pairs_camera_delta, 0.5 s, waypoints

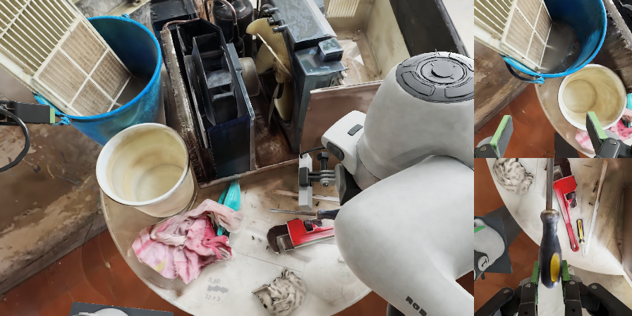R 213 99 571, 13 49 86, 7 -87 49, 28. L -344 -70 542, 9 -8 99, 100 5 -9, 91. Camera 844, -6 -42 -91

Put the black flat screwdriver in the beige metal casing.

R: position x=+37 y=-128 z=-109 rotation rx=+1.4 ry=+1.0 rz=+7.1 grip=-27
